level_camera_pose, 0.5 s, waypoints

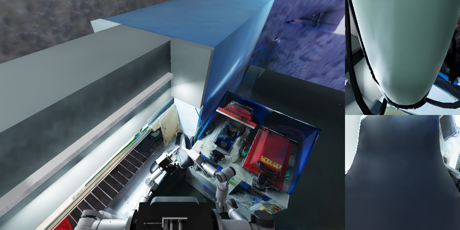R 101 923 503, -51 44 74, 53 84 -14, 84. L 65 943 512, 75 -36 55, 51 85 -14, 92. Camera 1267, 0 73 68, 100 0 0
R525731376449544574553584486084 L516736378575464555551585486092

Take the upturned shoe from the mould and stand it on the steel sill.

R525731376450544574553584486043 L517735379575463555552585486089
